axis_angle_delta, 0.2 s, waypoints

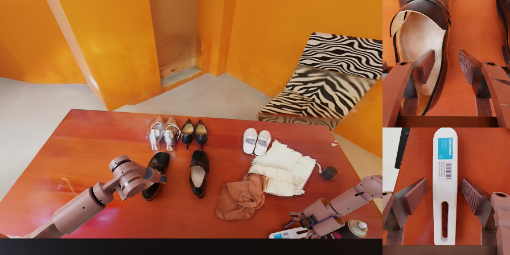R 233 -372 24, -16 39 -91, 98 20 -9, 55. L 434 146 60, 32 -16 -93, -14 -98 12, 39. Base. Camera 60 2 803, 68 0 -73, 0 -100 0

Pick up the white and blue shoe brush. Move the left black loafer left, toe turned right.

right position: 0.0 0.0 -0.2; gripper: 1.4
left position: 0.1 0.0 -0.4; gripper: 0.0
base: 0.0 0.0 0.0
